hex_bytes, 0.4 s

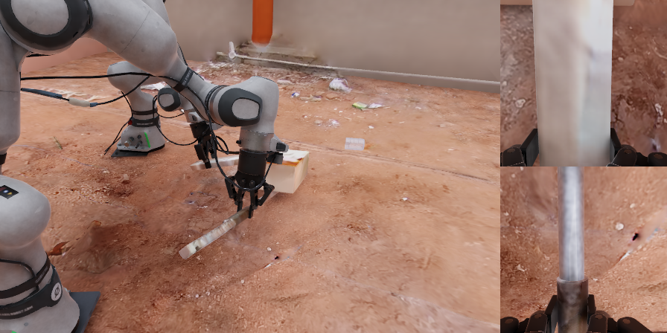R -14 527 686, -14 94 -30, 93 2 -37, 31. L -150 589 1072, 25 94 -22, -29 -15 -95, 67. Camera 676, 0 49 87, 100 0 0

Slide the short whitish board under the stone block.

83B7F562E8016AB80EFF7800800800800800800B0B
